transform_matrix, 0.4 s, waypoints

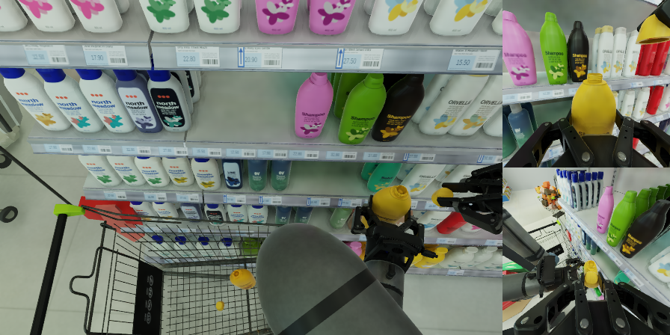R 405 -334 122, 35 61 -71, 87 -50 0, 32. L 451 -283 -17, 94 -29 -17, -29 -96 3, 79. Camera 132 4 656, 51 4 -86, 5 -100 -2
right matrix: 0.351 0.868 0.352 0.405 0.612 -0.497 0.615 -0.334 0.708 0.000 -0.706 0.122; gripper: 0.032
left matrix: 0.174 -0.292 0.941 0.451 -0.025 -0.956 -0.292 -0.283 0.984 0.027 -0.174 -0.017; gripper: 0.079

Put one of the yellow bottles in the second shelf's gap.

right matrix: 0.351 0.868 0.351 0.405 0.613 -0.496 0.615 -0.334 0.708 -0.001 -0.706 0.122; gripper: 0.000
left matrix: 0.166 -0.335 0.928 0.443 -0.033 -0.942 -0.334 -0.284 0.986 0.024 -0.168 0.003; gripper: 0.039
